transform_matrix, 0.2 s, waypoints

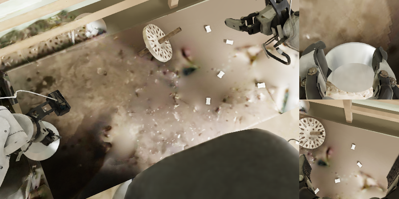R 452 -339 259, 77 24 -59, 27 -96 -4, 120. L 395 273 21, 6 -18 -98, -96 -29 -1, 69. Camera 193 21 981, 17 -7 -98, -37 -93 0
right matrix: 0.579 0.269 0.770 0.452 0.131 -0.962 0.238 -0.339 0.805 -0.037 -0.592 0.259; gripper: 0.120
left matrix: 0.282 -0.957 0.064 0.395 -0.941 -0.289 -0.176 0.273 0.187 -0.011 -0.982 0.021; gripper: 0.069

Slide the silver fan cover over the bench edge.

left matrix: 0.283 -0.957 0.059 0.393 -0.942 -0.289 -0.170 0.277 0.180 -0.008 -0.984 0.019; gripper: 0.068
